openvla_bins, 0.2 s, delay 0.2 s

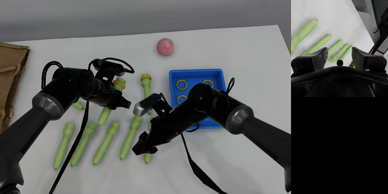R -6 127 592, -60 54 59, -52 30 -80, 53. L -90 9 663, 24 18 95, -89 -34 29, 17. Camera 747, 0 -39 -92

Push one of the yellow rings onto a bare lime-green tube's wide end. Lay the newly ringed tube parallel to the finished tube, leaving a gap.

142 121 140 134 142 121 132 127 119 148 126 111 103 0
